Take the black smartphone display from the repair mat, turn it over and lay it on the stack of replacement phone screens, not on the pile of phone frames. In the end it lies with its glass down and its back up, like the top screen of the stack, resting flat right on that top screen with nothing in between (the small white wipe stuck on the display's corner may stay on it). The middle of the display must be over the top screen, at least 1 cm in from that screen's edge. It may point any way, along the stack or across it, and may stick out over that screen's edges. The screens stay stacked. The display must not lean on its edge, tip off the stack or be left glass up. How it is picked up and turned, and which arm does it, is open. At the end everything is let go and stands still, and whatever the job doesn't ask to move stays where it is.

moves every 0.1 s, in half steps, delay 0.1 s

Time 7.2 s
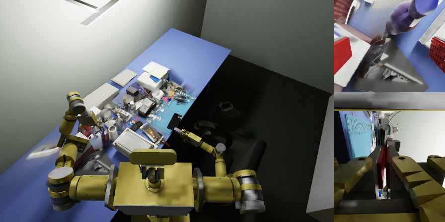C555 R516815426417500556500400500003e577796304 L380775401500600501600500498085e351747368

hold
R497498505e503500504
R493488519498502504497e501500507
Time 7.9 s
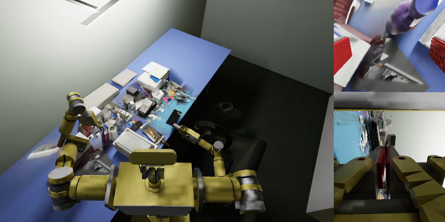C555 R513808434421496561508400503003e578796307 L380775401500600501600500498085e351747368

R458426571486512525497e495494535
R454418574485512526497e494492537
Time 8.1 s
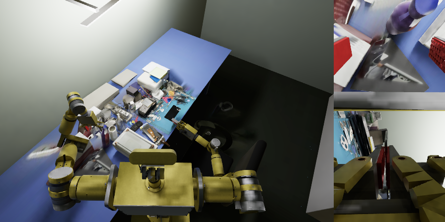C555 R509801442424492565517402508003e577795310 L380775401500600501600500498085e351747368

R452414570486512531497e494490541
R451408567484512534497e493488543
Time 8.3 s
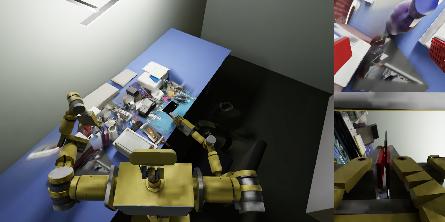C555 R505792450429488569528405512003e576794314 L380775401500600501600500498085e351747368

R450408560483510536497e490488544
R449410553483510536497e490486546
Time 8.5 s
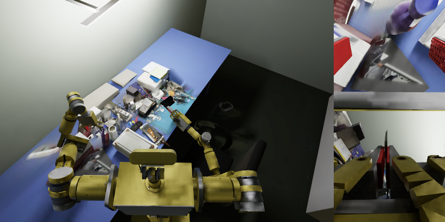C555 R500782458434483573542411517003e576793319 L380775401500600501600500498085e351747368

R449414547480510537497e490484544
R450418536480508537497e489482543
